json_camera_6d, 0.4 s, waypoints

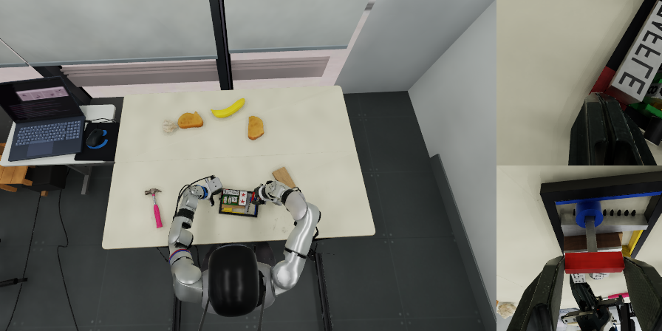R 25 135 1049, -46 28 84, -19 90 -40, 44. L -122 110 1111, 61 -3 79, 43 85 -30, 0. Camera 1104, 0 -35 -94
{"right": {"position": [0.025, 0.135, 1.049], "rotation": [0.865, 0.347, 0.361, -0.192, 0.896, -0.401], "gripper": 0.044}, "left": {"position": [-0.122, 0.110, 1.111], "rotation": [0.668, -0.525, -0.528, 0.431, 0.851, -0.300], "gripper": 0.000}}

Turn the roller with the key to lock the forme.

{"right": {"position": [0.025, 0.133, 1.050], "rotation": [0.882, 0.254, 0.397, -0.080, 0.911, -0.405], "gripper": 0.032}, "left": {"position": [-0.123, 0.114, 1.113], "rotation": [0.669, -0.529, -0.521, 0.440, 0.848, -0.296], "gripper": 0.000}}
